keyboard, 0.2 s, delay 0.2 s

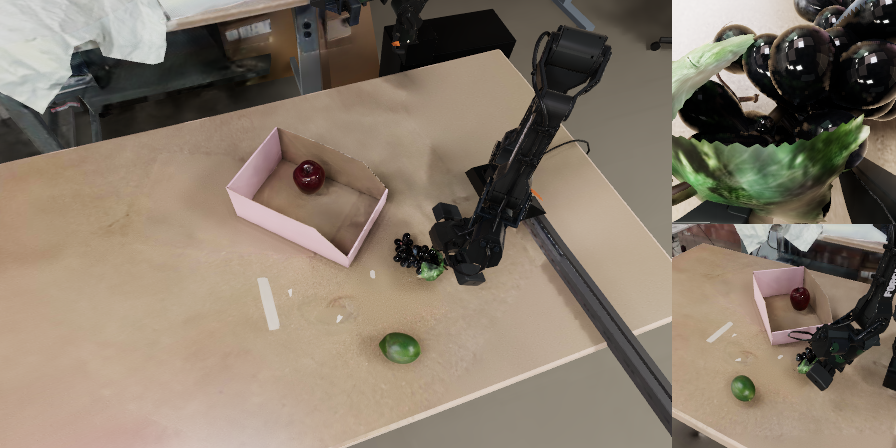R 221 850 427, -49 87 -7, -19 -3 98, 26. Camera 878, 0 85 52, 100 0 0

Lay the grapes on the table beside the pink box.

> a3 w1 x1
